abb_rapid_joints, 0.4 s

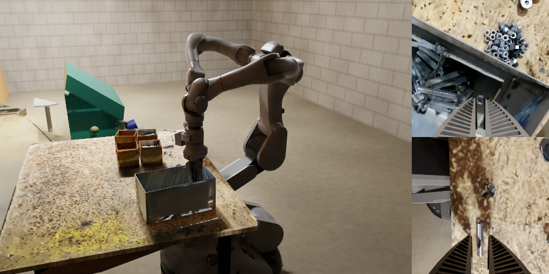R joints 31 -47 -134 -133 72 -60 12, 350 -182 28, 1 -1 -100, 100 -6 1, 26. L joints -32 52 132 -95 -51 57 -48, 516 332 90, 1 0 -100, -87 -49 -1, 13. Camera 963 1682 808, -32 -88 -34, -94 35 0
T_ROB_R: MoveAbsJ [31.4,-47.2,-133.6,-132.5,72.4,-60.2,12.1], vmax, fine, tool0;
T_ROB_R: g_MoveTo 26.4;
T_ROB_L: MoveAbsJ [-31.8,52.2,131.7,-95.1,-51.0,56.9,-48.2], vmax, fine, tool0;
T_ROB_L: g_MoveTo 12.8;

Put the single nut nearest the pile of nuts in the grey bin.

T_ROB_R: MoveAbsJ [30.4,-46.2,-134.8,-131.8,72.5,-58.9,11.0], vmax, fine, tool0;
T_ROB_R: g_MoveTo 26.0;
T_ROB_L: MoveAbsJ [-24.3,52.8,128.2,-93.5,-49.9,55.9,-45.0], vmax, fine, tool0;
T_ROB_L: g_MoveTo 0.0;
